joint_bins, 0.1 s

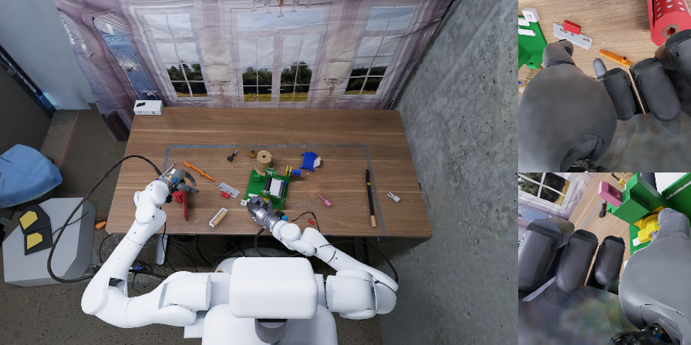R joints -53 -42 -46 -136 -141 36 19, 446 13 94, 94 -18 -28, -20 -98 -3, 53, tips -72 -129 235, -68 -192 235, -26 -135 139, -12 -144 129, 5 -151 122. L joints 75 60 -18 -134 10 43 -45, 449 292 181, -17 -40 -90, 82 45 -36, 32, tips -69 148 218, -70 190 219, -32 147 125, -13 153 117, 9 153 118. Camera -107 31 1335, 48 0 -88, 1 -100 1

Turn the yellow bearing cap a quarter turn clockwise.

127 127 128 129 127 126 127 152 128 128 128 128 128 128 128 128 128 128 128 128 128 128 128 128 128 128 128 128 128 128 85 128 128 128 128 128 128 128 128 128 128 128 128 128 128 128
